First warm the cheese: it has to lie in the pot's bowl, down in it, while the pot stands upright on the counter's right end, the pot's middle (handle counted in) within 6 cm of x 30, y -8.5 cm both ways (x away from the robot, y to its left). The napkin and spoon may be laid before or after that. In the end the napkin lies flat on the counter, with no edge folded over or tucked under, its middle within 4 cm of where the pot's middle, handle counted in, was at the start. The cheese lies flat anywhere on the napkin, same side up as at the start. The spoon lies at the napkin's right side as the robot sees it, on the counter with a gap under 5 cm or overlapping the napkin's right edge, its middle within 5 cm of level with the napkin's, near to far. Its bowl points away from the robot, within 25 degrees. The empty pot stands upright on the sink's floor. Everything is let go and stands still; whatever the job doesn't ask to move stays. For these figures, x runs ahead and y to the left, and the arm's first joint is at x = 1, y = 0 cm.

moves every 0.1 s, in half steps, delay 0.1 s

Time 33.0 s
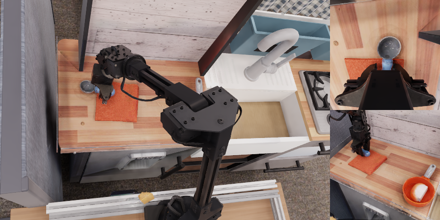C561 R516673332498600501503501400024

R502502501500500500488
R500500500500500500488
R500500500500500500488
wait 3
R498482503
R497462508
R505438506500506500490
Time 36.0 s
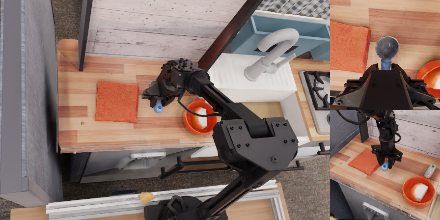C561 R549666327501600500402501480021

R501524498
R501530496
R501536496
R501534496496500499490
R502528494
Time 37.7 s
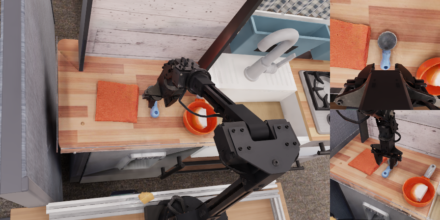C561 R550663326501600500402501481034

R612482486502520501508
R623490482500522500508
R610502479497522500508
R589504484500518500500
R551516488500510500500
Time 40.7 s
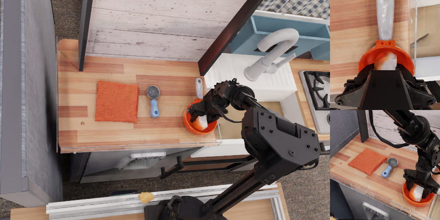C561 R580672322500600498400500499035

R460426513
R430452513
R393478510
R374490509
R364496509502494501490
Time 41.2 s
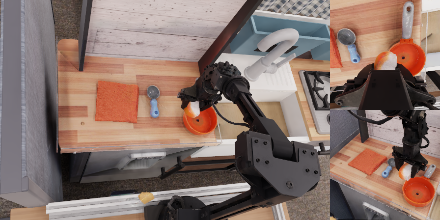C561 R566659324501600500400501503035

R365496507500492500490
R367496508500494500490
R368498507
R393512503500494500490
R418522504500494500490
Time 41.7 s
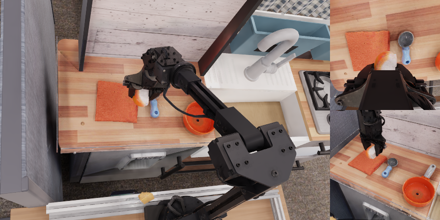C561 R534658326500600502400500502035

R458530503
R482532504
R499532504498500499490
R504532501495498496490
R503514502498498499490
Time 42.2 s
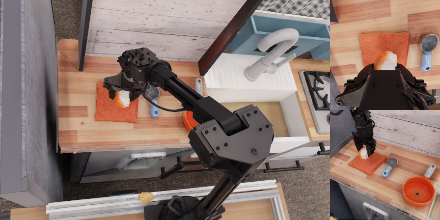C561 R527664327501600500400501500035

R501496506503500502490
R498492506
R498496503
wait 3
R499510502
R496522502
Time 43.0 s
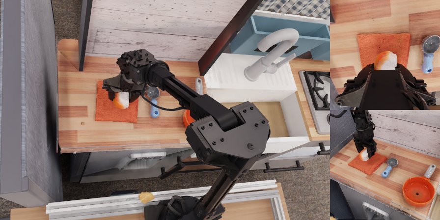C561 R527666327501600500400501500035

R497532500
R502536497
R505534494495500496490
R503530492495500496490
R502516497497502498514
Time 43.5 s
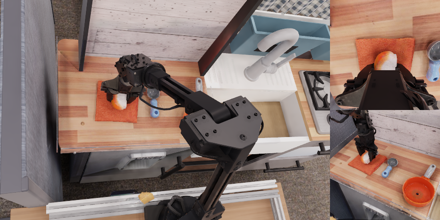C561 R526671328500600502400500500035

R502504497498500499514
R502500497500500500510
hold
hold
R501504498
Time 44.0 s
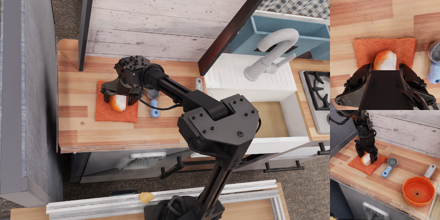C561 R526672328501600501400501500047

R500504497
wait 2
R500484503
R498468506
R501440508
R504414511
R537428517
R569452521
R608478525
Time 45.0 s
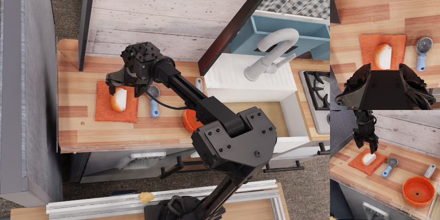C561 R530660329501600501400501497047

R627490527
R635498523498506499495
R632498523498506499495
R629498524499504502495
R628498522
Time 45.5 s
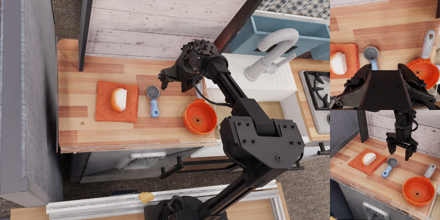C561 R560657335501600502400501496043

R607504520500506500500
R586510514498506499500
R548518508
R524526505
R503530502497500500500
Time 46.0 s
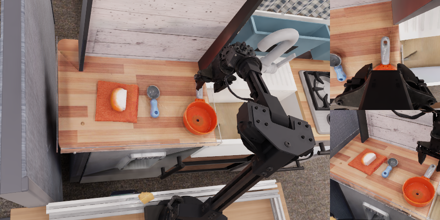C561 R580659339501600501400501499041

R497534500496500502500
R499514502
R500496503503500500500
R500492503
R500494503
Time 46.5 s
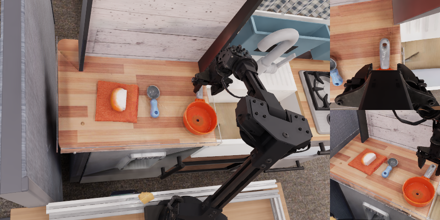C561 R580663339501600500400501499041

hold
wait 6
R499512502500500500493
R498526503500502500493
R499536502499500502495
R500542497
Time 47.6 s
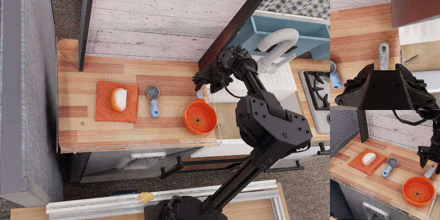C561 R581664341502600503400502499035

R499542494
R499536492494500501500
R498520493494500501475
R500506497497500500475
R500502497500500500486
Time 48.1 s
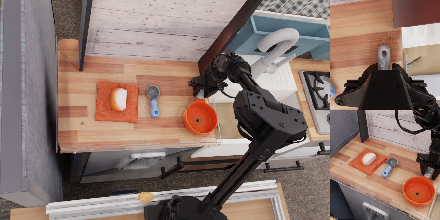C561 R581670340501600502400501499022

R498504499500500500490
R500506497497500500490
R500506497497500500490
R500504497
hold
R500504497
R500504497
R500504497
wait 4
R500484503
R501466508
R508436509
R517412510
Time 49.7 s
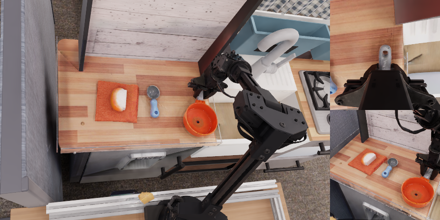C561 R580669339500600497400500499020

R553424509508532499490
R590452502507566498490
R622478490503586500490
R634488490504588498490
R638494488501588498490
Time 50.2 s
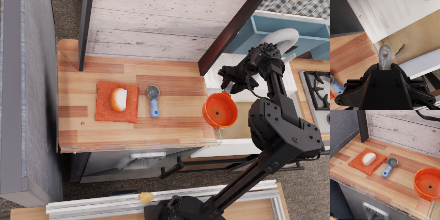C561 R597656339501600501409500541020

R638498485500588500490
R635500486501588498490
R634500484500586497490
R600530489500560497490
R566560492501536498490
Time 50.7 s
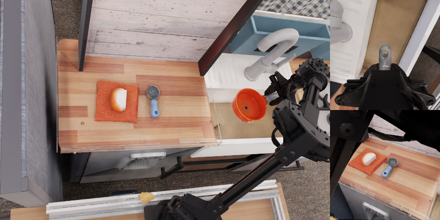C561 R626656336501600500458500591020

R529594494500516500490
R513616500
R504604498
R500590493
R501560498
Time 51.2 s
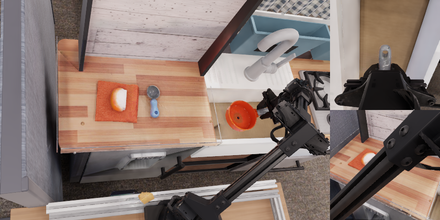C561 R634680335501600500472500596020

R499542502
R495534504499502502490
R493532502
R499512504
R504490508502500497490
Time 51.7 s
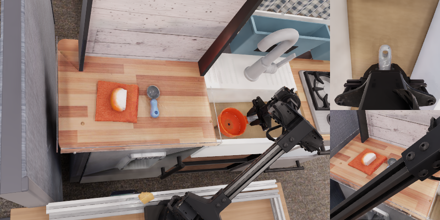C561 R633691334499600498473502596020

R507486508
R505492504
R503494502
R503494502
R505494504
R505494504
R503496502
R503496502
R503496502
R503496502
R503496502
R503496502
R503496502
R503508502
R503520502
R503528502
R503532502
R502532501
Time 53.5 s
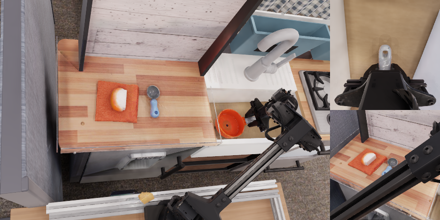C561 R633694334499600498474501596020

R502526501500500500490
R505510504501500498514
R507496508502500497514
R505498506501500498510
R504498505
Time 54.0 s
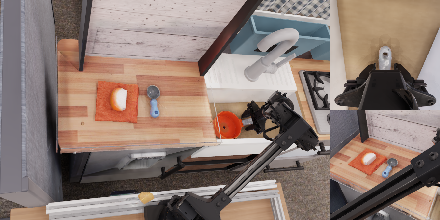C561 R633698335500600498474501596031

R503498502
R503498502
hold
R504482505
R507466508
R508430506501502498508
R507396508502500497508
R507382508504500495512
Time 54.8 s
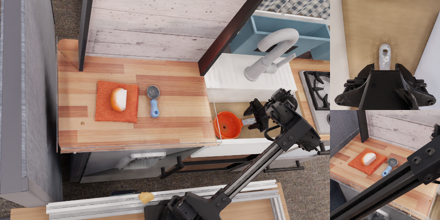C561 R633691335499600498474502597036

R502392501502500497508
R502418501502500497508
R503438500
R501462498
R500476500
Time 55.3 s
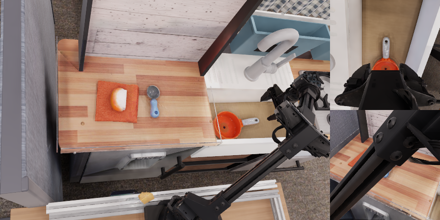C561 R634670335500600499474501597049

R502486501
R502490501
R502492501
R503494500
R502494501
R502494501
R502494501
R502494501
R501496498
R500496500
R503496500
R502496501
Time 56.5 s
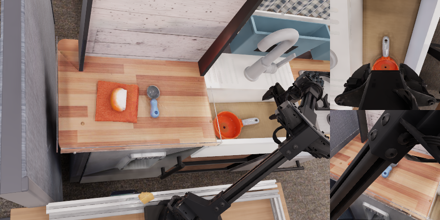C561 R634669335500600499474501597049

R502494501
R502496501
R502496501
R502496501
R502496501
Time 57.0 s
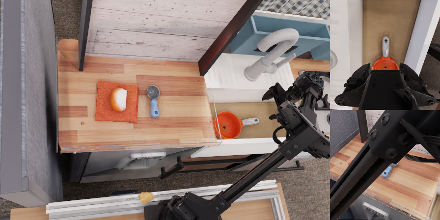C561 R634669335500600499474501597049

hold
hold
hold
hold
hold
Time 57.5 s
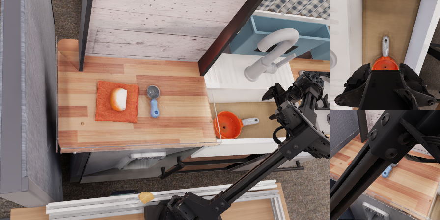C561 R634669335500600499474501597049

done
